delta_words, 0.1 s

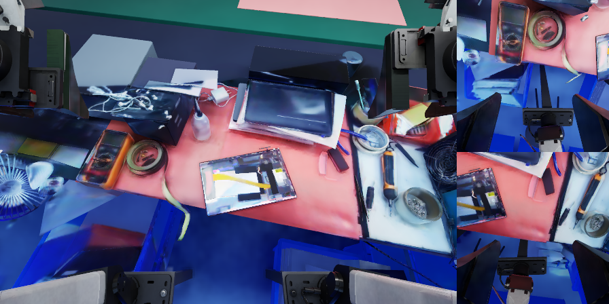R 278 255 214, 1 89 46, 100 -1 0, 87. L -278 251 213, 0 89 46, 100 1 -2, 87. Camera 558, 0 88 47, 100 0 0

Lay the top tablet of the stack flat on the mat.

R left 2 down 3 away 2 tipaway 1 ccw 1 tipright 2 L right 4 down 3 near 2 tipaway 1 cw 1 tipleft 1
